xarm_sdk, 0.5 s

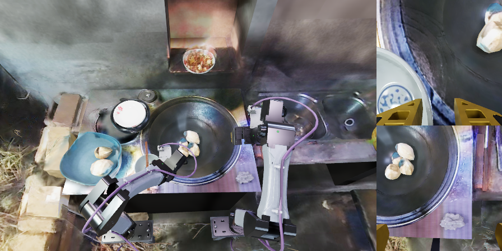R 275 -269 470, 45 1 -89, 0 -100 -2, 93. L 275 84 221, 55 20 -81, 9 -98 -19, 24. Camera -86 -16 1157, 52 -3 -85, -5 -100 1
right.set_servo_cartesian([274.7, -269.0, 469.8, -178.9, -26.7, -0.6])
right.set_gripper_position(849)
left.set_servo_cartesian([275.2, 84.1, 221.3, -166.9, -33.5, -2.3])
left.set_gripper_position(223)

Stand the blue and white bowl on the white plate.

right.set_servo_cartesian([274.4, -269.2, 469.9, -178.9, -26.7, -0.7])
right.set_gripper_position(850)
left.set_servo_cartesian([275.0, 89.9, 218.8, -165.6, -33.0, -3.0])
left.set_gripper_position(133)
